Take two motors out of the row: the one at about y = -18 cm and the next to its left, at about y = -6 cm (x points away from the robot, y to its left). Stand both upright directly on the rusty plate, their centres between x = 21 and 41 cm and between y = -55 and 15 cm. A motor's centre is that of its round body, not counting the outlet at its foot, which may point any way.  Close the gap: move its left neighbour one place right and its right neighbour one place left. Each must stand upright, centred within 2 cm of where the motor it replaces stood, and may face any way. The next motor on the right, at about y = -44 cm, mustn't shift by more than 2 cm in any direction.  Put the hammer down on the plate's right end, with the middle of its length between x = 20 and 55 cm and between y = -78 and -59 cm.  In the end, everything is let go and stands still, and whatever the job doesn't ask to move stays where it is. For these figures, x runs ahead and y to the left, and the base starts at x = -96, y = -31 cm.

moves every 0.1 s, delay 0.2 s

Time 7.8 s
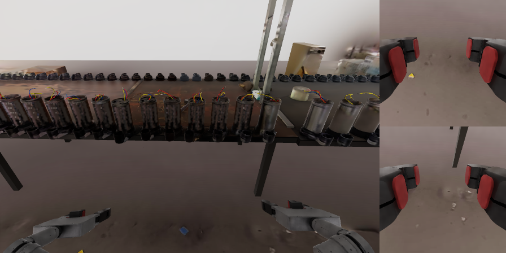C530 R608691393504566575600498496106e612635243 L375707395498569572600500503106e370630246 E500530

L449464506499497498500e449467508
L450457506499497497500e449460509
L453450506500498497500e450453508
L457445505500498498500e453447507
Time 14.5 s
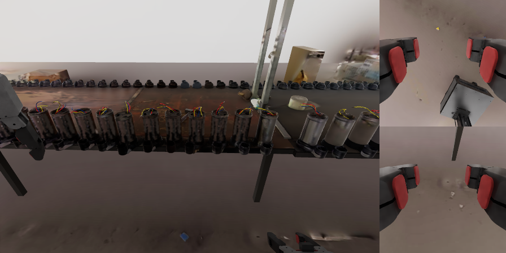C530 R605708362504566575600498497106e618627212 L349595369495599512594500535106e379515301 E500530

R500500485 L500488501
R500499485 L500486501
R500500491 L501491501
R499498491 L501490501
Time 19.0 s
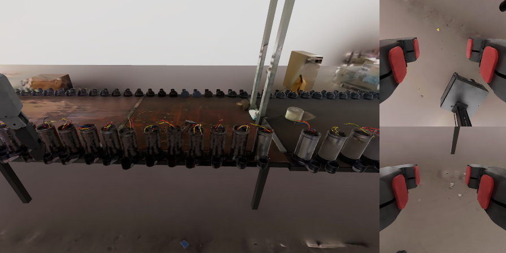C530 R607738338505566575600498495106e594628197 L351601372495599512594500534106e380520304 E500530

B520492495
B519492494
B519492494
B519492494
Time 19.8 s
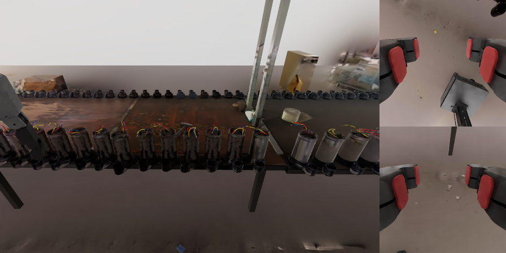C530 R611740340504566575600498496106e599631198 L354603372495599512594500535106e384522304 E500530

B519492495
B519492495
B519492494
B520492494
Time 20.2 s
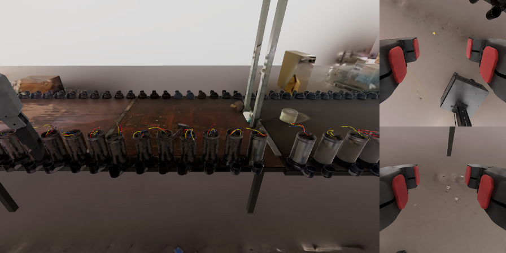C530 R609738341505566575600498496106e597628199 L353601374495599512594500535106e383520305 E500530

B520492494
B520492494
B520492494
B519492495
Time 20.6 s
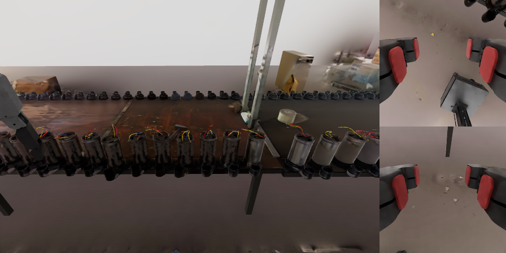C530 R609740338505566575600498496106e598630197 L353603372495599512594500535106e383522303 E500530

B519492495
B519491494
B520491494
B520492494
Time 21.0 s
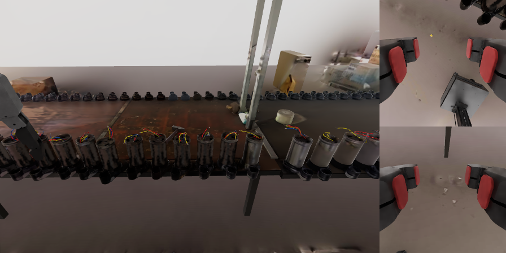C530 R613741335504566575600498497106e602631194 L356603366495599512593500535106e387522298 E500530

B520492494
B520492495
B519492495
B519492495
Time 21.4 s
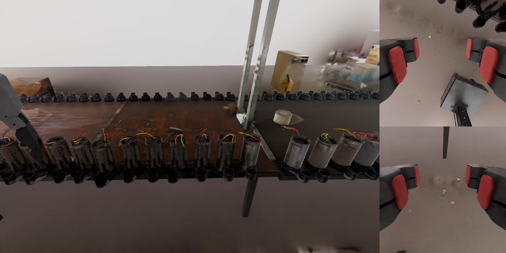C530 R607740341505566575600498496106e596630199 L351603374495599512594500535106e381522305 E500530

B520492494
B520492494
B520492494
B520492494
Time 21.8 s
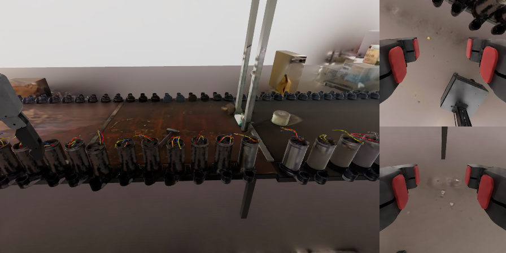C530 R606741339505566575600498496106e595631197 L350604372495599512594500535106e380523303 E500530

B519492494
B519492495
B519492495
B520492495
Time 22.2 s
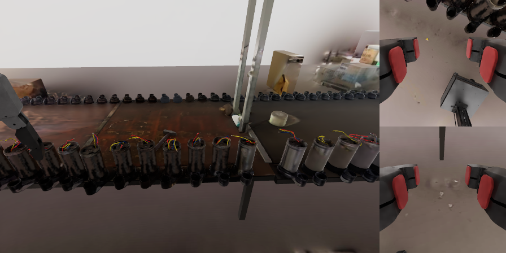C530 R608739337504566575600498496106e597629196 L352602370495599512594500535106e382521301 E500530

B520492494
B520492494
B520492494
B520492494
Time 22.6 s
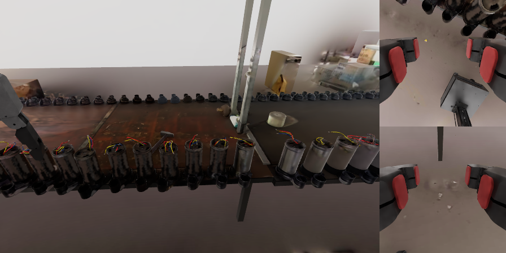C530 R606740335505566575600498495106e594630194 L350603369495599512594500534106e380522300 E500530

B519492494
B519492495
B519492495
B520492494
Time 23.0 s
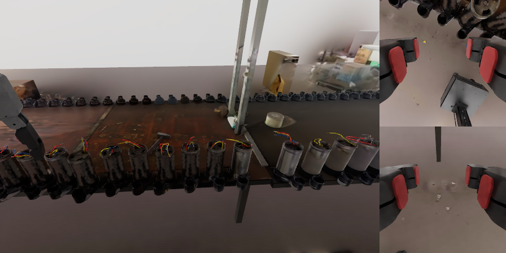C530 R606738342505566575600498495106e594629201 L350601376495599512594500534106e380520308 E500530

B520492494
B520492494
B520492494
B520492495
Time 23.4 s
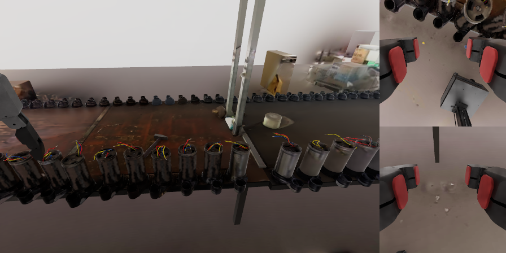C530 R608739337505566575600498496106e597629196 L352602370495599512594500535106e382521302 E500530

B519492495
B519492495
B519492494
B520492494
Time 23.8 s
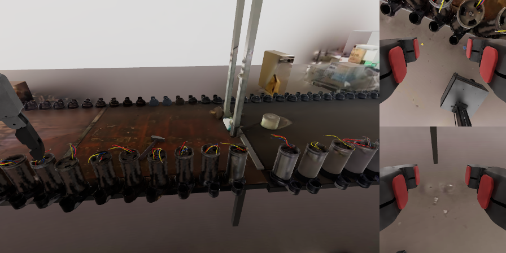C530 R608741338504566575600498496106e597631197 L352603371495599512594500535106e382522303 E500530

B520492494
B520492494
B520492494
B520492494
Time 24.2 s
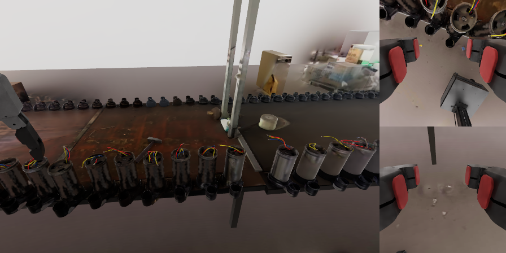C530 R606739340505566575600498495106e594629198 L350601375495599512594500534106e380520306 E500530

B520492495
B520492495
B519492494
B519492494
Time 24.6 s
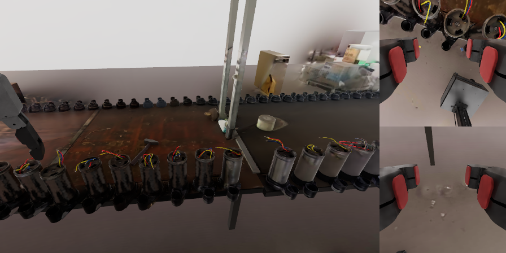C530 R609743341504566575600498496106e598633199 L352606373495599512594500535106e383525305 E500530

B519492494
B519492494
B520492495
B520492495
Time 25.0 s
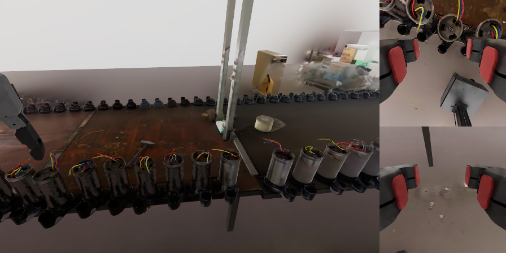C531 R609738338505566575600498495106e597629197 L354601372495599512594500534106e383520304 E500530

B520492495
B520492494
B520492494
B520492494
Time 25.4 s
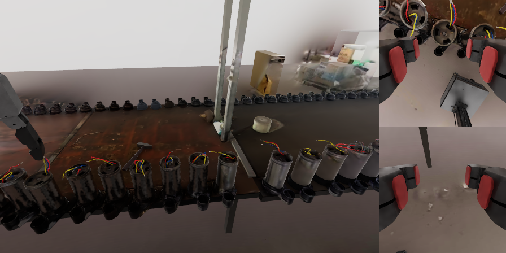C530 R607739338505566575600498495106e594629196 L351601373495599512594500534106e381521304 E500530

B520492494
B519492495
B519492495
B519493495
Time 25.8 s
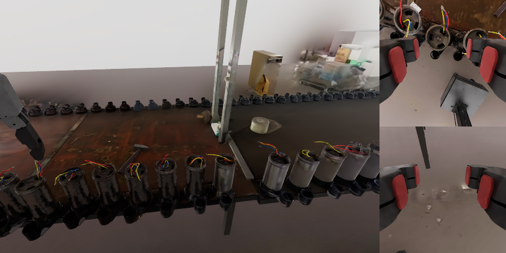C530 R606741342504566575600498496106e595631201 L350604374495599512594500535106e380523306 E500530

B520493494
B520493494
B520492494
B520492494
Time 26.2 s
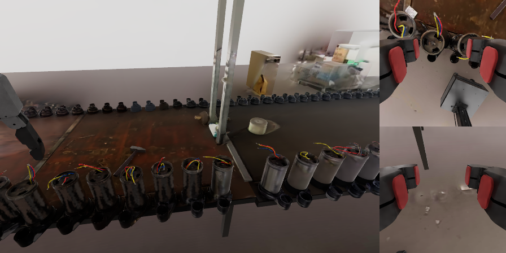C530 R608737339504566575600498497106e598627198 L351600370495599512593500536106e382519302 E500530

B520492494
B520492494
B520492494
B519492494
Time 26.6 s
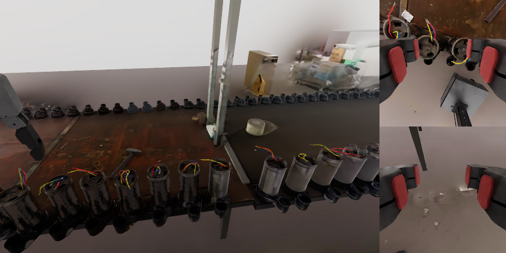C531 R608740339504566575600498497106e598630197 L352602369495599512593500536106e382521301 E500530

B519492495
B519492495
B520492495
B520492494
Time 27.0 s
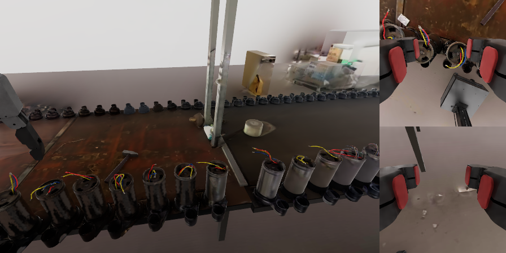C530 R608740338505566575600498496106e597630196 L352603371495599512594500535106e382522302 E500530

B520492494
B520492494
B520492494
B520492495
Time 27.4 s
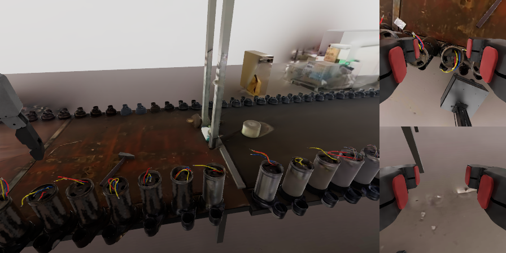C530 R606737336505566575600498496106e594627195 L350600370495599512594500535106e380519301 E500530

B520493494
B520493494
B519493494
B519492494
